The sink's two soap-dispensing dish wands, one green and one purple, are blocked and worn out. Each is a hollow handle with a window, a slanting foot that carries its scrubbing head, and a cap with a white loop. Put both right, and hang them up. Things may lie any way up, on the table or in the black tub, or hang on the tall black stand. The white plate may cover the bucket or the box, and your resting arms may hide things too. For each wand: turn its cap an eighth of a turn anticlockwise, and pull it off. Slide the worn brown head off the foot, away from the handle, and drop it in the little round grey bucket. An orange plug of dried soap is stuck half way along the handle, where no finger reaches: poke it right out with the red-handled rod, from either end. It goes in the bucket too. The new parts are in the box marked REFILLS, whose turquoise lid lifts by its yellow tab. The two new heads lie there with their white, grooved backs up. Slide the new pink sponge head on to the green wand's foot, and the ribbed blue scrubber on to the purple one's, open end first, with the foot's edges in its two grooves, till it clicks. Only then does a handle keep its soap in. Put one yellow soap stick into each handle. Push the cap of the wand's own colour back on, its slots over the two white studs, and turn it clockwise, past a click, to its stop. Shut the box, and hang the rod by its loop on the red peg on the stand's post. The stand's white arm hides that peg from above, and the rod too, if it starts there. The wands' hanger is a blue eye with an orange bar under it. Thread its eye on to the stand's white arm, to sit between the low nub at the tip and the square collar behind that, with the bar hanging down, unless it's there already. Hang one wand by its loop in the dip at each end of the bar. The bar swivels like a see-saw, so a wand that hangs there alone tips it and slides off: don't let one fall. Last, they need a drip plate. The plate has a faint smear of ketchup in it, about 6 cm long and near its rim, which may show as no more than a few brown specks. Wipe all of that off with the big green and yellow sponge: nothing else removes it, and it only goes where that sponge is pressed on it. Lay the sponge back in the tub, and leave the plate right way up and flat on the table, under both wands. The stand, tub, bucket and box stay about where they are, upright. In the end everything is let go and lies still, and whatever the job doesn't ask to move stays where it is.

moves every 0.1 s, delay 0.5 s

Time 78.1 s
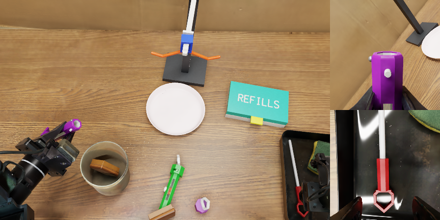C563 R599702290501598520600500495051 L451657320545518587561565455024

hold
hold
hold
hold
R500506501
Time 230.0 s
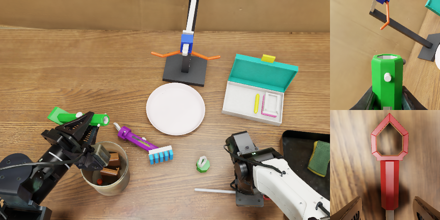C563 R563715297520598501492502400052 L466649323553505584540587469024

R499500500500500501484
R499500500500500501485
R499500500500500501485
hold
hold
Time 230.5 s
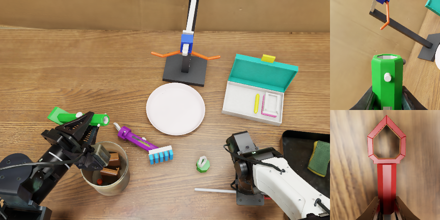C563 R563716296520598499493501400016 L466649323553505584540587469024

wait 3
R499490500
R499480500
R495463509504495501490
R490448524511489502490
R481449540520477503490
R475456547524468502490
R467458547526461499490 L500499500499500499490
R463454549527459496490 L499500500498501497490
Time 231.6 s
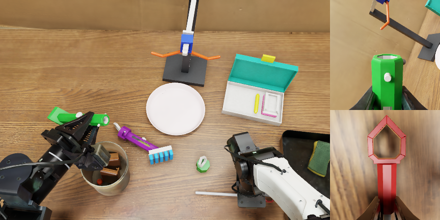C563 R563714294520598495493497400015 L466649323553505584540587469024

R458446545529459494490 L501499499496502493490
R455440542530460493490 L504499497494504490490
R452434537531462492490 L508499494490508484490
R450429533532464492490 L510499492486511479490
R450426525532467491490 L513499489482514475490
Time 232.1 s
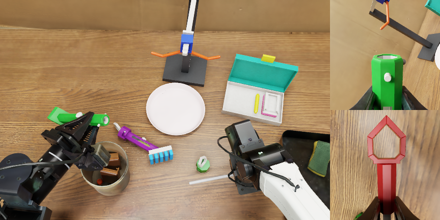C563 R555699308513596525523521405015 L466649323553506585540586469024

R450423520533469491490 L516500488479516472490
R451420514533472492490 L517499487477516471490
R454418510533475492490 L517499486476517471490
R457415504532478493490 L516497485476516472490
R459413500533480493490 L515498485474517473490
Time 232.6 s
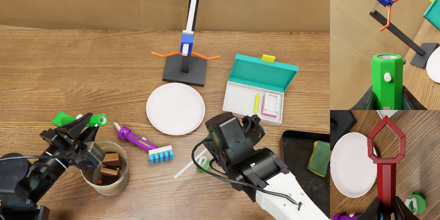C563 R536680325496579561566548442015 L466649322558505582551575459024

R462411495533482494490 L514498486476515476490
R464410491533483495490 L512498487478514479490
R467409486533485496490 L510497489482512483490
R469409483533487497490 L508499491484510487490
R471410479532489497490 L506499494489508491490
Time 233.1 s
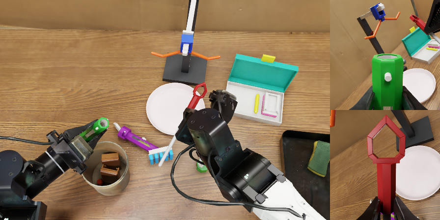C563 R515655331474552582583555492015 L471649317571505570563540433024

R473411477531491498490 L505498496494505495490
R471415475531493499490 L503498498497504497490
R469420474530495499490 L502498498499503499490
R471449476524497499490 L502498499
R475474479518499499490 L502499499
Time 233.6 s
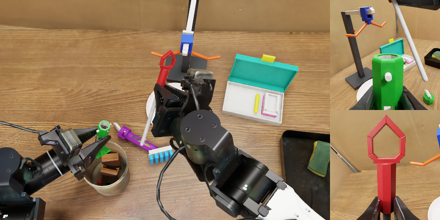C563 R499625329456517588583546532015 L474649313581504559559508419024

R484498485510500498490 L501498500
R490517490504501496490 L501498500
R494517494501501497490
R496507494
R498499494
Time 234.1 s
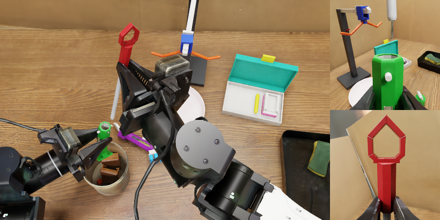C563 R485596321447483583577530556015 L474649313583504556556503417024

R499497494
R498497494
R498497494
R499497495
R500498496
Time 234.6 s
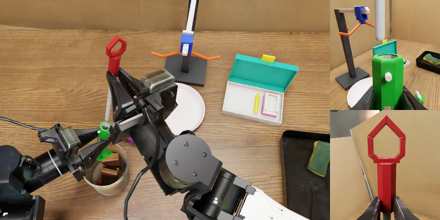C563 R482600319447480583579524556015 L475649313583504555555503417024

R501498498
R501498499
R501498499
R501498499
R501498499
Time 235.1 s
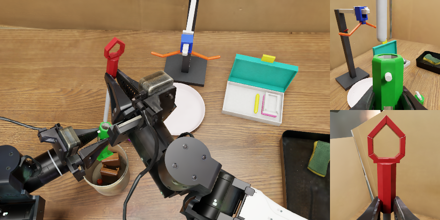C563 R481600318447479582578524557015 L475649313583504555555503417024

R501498499
R501498499
R501498499
R501498499
R502498500
R501498500
R501498500
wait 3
R503500500499502500490
R505502499499504500490
R504501500499504500490
R503503500
R501503501
R500503500
R498507500
R497510499
R498509500
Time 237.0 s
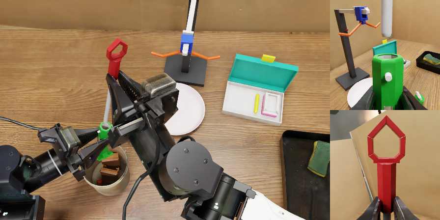C563 R482599318449479583579526555015 L475649313583503555555503417024

R498507500
R499504500
R499504500
R499504500
R498503500
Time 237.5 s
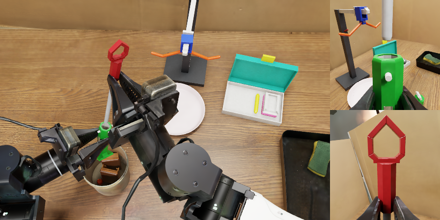C563 R482600317450479584580526554015 L475649313583503555555503417024

R498505500
R498507500
R497510500
R497511500
R496512499
R496512500
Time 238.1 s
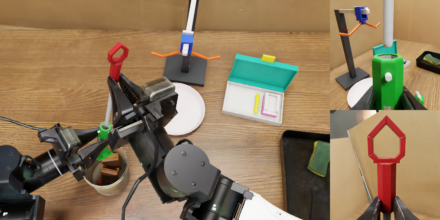C563 R482601317450480584580525554015 L475649313583503555555503417024

R496512500
R496510501
R496511501
R495511501
R495513501
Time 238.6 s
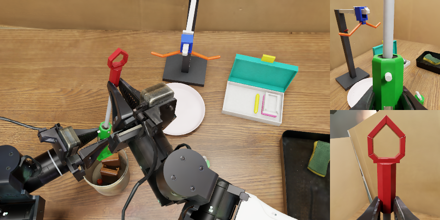C563 R482604317450479584580526554015 L475649313583503555555503417024

R495511501
R495509502
R495507502
R495506502
R495506502
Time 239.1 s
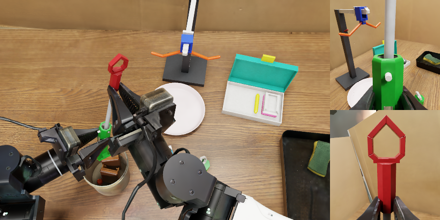C563 R481606316450478584580526554015 L475649313583503555555503417024

R495506502
R496506501
R497505501
R498502501
hold
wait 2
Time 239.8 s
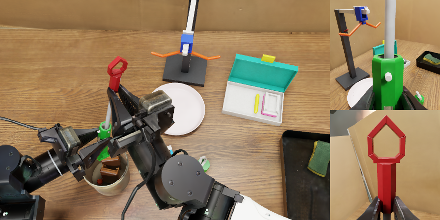C563 R481608316450479584580525554015 L475649313583503555555503417024

hold
hold
R499507499
R497515498
R495524497
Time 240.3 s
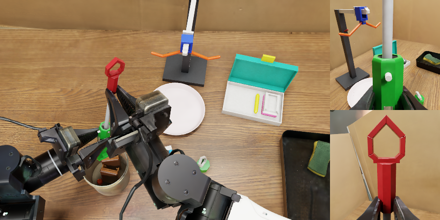C563 R480609317450480584580525554015 L475649313583503555555503417024

R493529497
R494527498
R495523498
R496521498
R496521498
R493526498
R491531497498499496490
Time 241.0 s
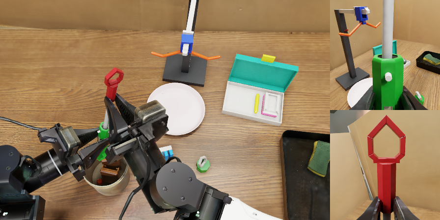C563 R479615316450479584580526555015 L475649313583503555555503417024

R489535497497498495490 L501499497
R489535497497498495490 L501498497
R494521498 L501499498
R497509498
R497509498
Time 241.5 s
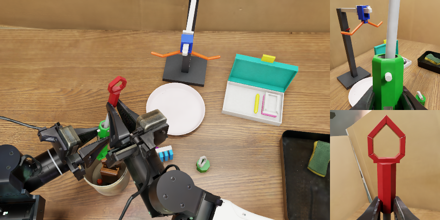C563 R479619315453475585580528553015 L474649313582504556556502417024

R498509498
R498512498
R497513498
R497512499
R498509499
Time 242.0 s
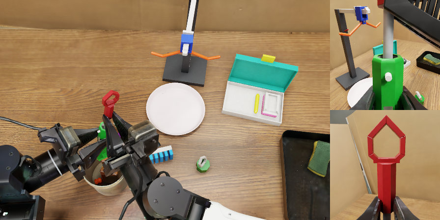C563 R476629314450479584580525554015 L475649313583504555555503417024

R499506499
R500504499
R500503499
R500503499
R500503499
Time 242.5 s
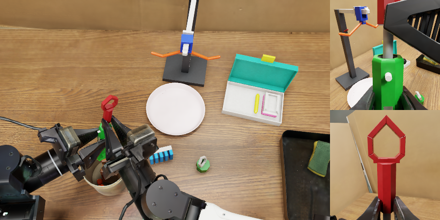C563 R475632314450479584580526554015 L475649313583504555555503417024

R500502500
hold
hold
hold
R503491502
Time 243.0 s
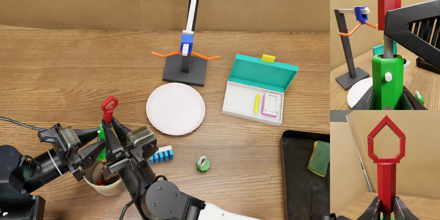C563 R475633314450480584580525554015 L475649313583503555555503417024

R505482505
R509468506
R513449506502501504490
R516438507503501506490 L499500502
R519433508504502507490 L499500502
R518433507504501507490 L499500502
R517436506503500506490
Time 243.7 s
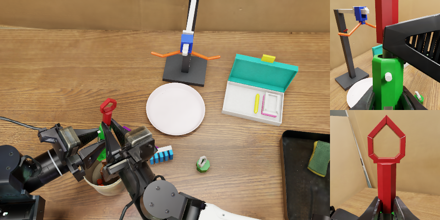C563 R474635314448484584580523555015 L475649312584503555554503416024

R517436506503500506490
R518435505503500507490
R520429505503500507490
R522426505503499507490
R526426512504499508490
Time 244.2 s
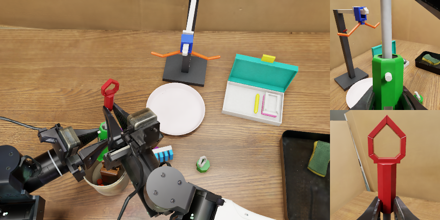C563 R477621316449485585582523553015 L475649312584503555555503416024

R530429518504499508490
R531460526504499507490
R529489530503498506490
R523528523502498503490
R518555514501498500490
